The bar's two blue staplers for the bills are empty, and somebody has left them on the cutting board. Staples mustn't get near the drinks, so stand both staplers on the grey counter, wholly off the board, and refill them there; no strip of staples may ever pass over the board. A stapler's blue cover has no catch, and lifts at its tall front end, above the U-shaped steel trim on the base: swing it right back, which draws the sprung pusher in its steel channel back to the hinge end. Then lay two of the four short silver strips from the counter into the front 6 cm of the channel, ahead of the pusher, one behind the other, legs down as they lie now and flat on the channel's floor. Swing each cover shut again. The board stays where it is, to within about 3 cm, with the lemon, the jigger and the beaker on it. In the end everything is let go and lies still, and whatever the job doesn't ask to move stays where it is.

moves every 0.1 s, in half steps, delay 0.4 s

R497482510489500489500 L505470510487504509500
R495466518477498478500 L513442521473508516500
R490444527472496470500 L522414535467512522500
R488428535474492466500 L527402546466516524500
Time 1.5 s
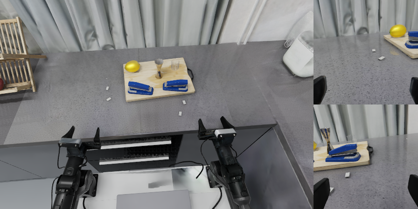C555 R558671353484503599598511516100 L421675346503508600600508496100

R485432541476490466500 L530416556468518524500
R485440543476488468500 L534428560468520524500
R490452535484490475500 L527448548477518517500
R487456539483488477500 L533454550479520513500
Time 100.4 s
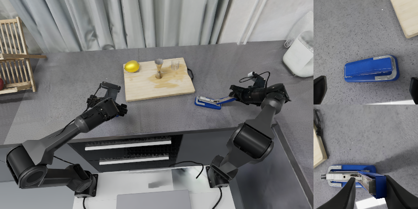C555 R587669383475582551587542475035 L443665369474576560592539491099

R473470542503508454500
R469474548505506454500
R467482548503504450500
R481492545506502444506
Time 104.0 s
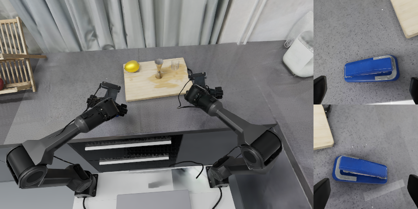C555 R556664383540572557591462484099 L443665369474576560592539491099

hold
hold
hold
hold
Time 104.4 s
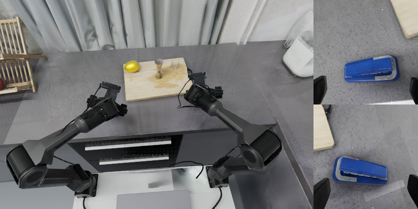C555 R556664383540572557591463483099 L443665369474576560592539491099

hold
hold
hold
hold
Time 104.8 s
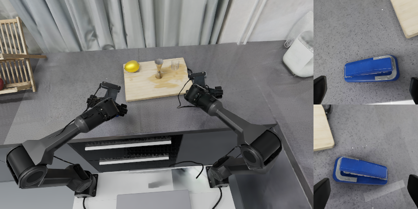C555 R556664383540572557591463483099 L443665369474576560592539491099

hold
hold
hold
hold
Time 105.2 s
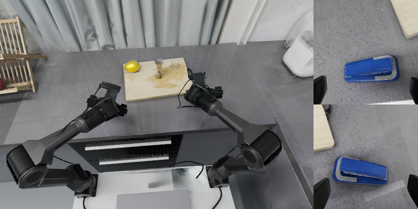C555 R556664383540572557591463483099 L443665369474576560592539491099

done
